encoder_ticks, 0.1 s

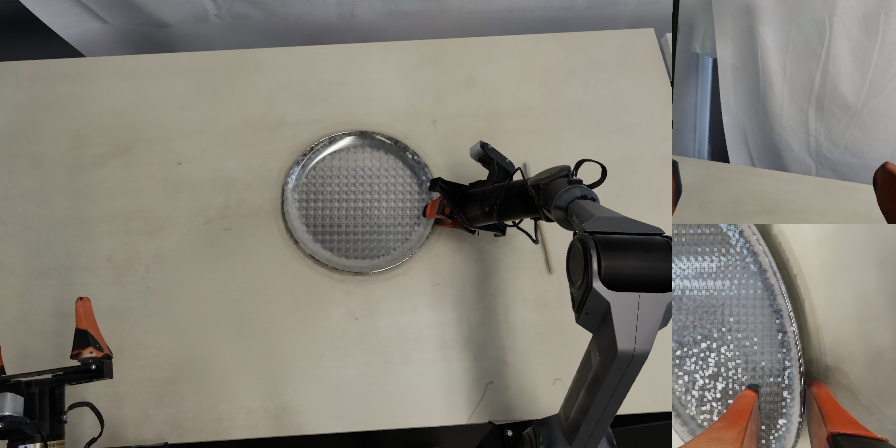R joints -9 121 -60 62 46 -35, 381 -198 30, 21 60 -77, -26 -73 -63, 25. L joints -7 0 -6 59 11 -64, 180 318 282, 99 8 10, 7 -99 11, 100. Camera 1 -12 982, 36 -2 -93, -6 -100 0
1947,3421,1362,2758,2573,1649,25,1972,2050,1985,2714,2171,1319,100

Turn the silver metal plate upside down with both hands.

1948,3426,1367,2756,2561,1651,26,1972,2050,1985,2714,2171,1319,100
